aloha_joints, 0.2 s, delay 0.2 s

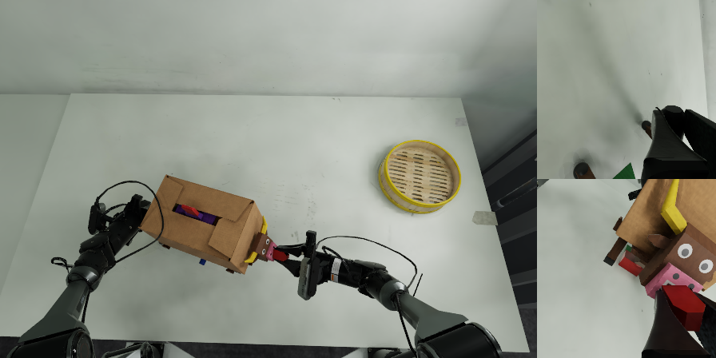R joints 20 92 -26 -64 -56 -6, 242 -34 130, 30 90 -31, 84 -10 53, 21. L joints 16 85 -37 -90 16 31, 367 338 95, 73 -8 -68, 62 -35 70, 22. Camera 62 -21 943, 42 2 -91, 2 -100 -2
[0.280, 1.477, -0.640, -1.566, 0.285, 0.534, 0.22, 0.357, 1.598, -0.455, -1.122, -0.970, -0.101, 0.21]

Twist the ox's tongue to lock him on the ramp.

[0.264, 1.486, -0.612, -1.566, 0.306, 0.520, 0.00, 0.364, 1.602, -0.462, -1.115, -0.961, -0.451, 0.00]
